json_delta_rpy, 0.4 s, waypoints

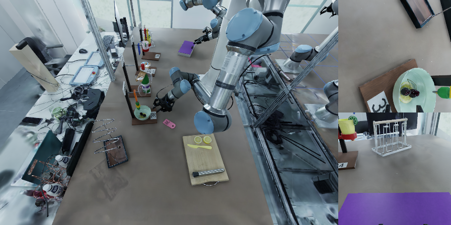R 144 -590 118, 82 -26 -52, -30 -95 0, 54. L 508 452 140, 64 4 -77, 76 -24 61, 38. Camera 403 1107 996, 1 -59 -80, -100 -4 2

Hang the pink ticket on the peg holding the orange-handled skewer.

{"right": {"position": {"x": 0.1, "y": 0.0, "z": 0.1}}, "left": {"position": {"x": -31.4, "y": 12.4, "z": -35.2}, "rotation": {"roll": -15.6, "pitch": 14.1, "yaw": 19.8}, "grip": 0.44}}
